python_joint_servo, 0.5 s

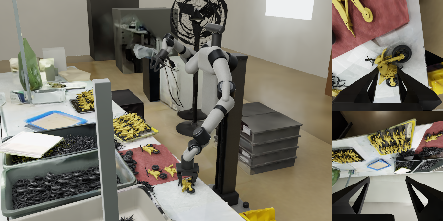R joints 48 77 111 -140 18 -67 -89, 283 -263 384, 59 -2 -81, 5 100 1, 89. L joints -27 56 -28 -50 -43 -41 -51, 386 511 17, 1 0 -100, -94 33 -1, 43. Camera 932 1692 849, -33 -88 -34, -94 35 0
right.servo_j([0.835, 1.336, 1.931, -2.451, 0.316, -1.161, -1.552])
right.gripper.move(0.089)
left.servo_j([-0.469, 0.973, -0.484, -0.872, -0.759, -0.713, -0.889])
left.gripper.move(0.043)

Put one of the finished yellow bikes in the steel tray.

right.servo_j([0.835, 1.335, 1.931, -2.459, 0.313, -1.154, -1.548])
left.servo_j([-0.544, 1.136, -0.662, -1.042, -0.544, -0.636, -0.934])
left.gripper.move(0.000)
